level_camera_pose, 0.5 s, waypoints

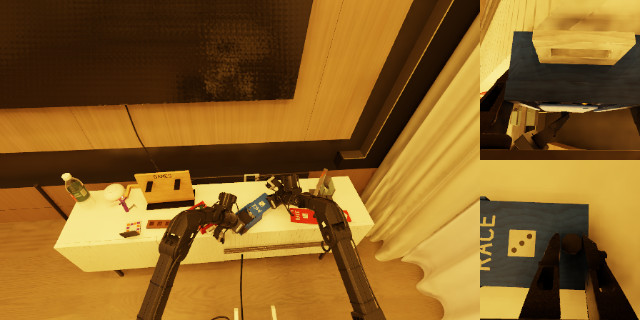R 153 907 649, -47 70 53, 74 -1 67, 16. L 13 938 532, 44 83 35, -64 1 76, 84. Camera 965, 1 71 71, 100 -1 0
R538727412453570553574499567016 L503734383544583535436501576084

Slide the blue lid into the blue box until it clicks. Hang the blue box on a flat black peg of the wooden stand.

R530727405453570553574498568000 L504734383544582536436501577068
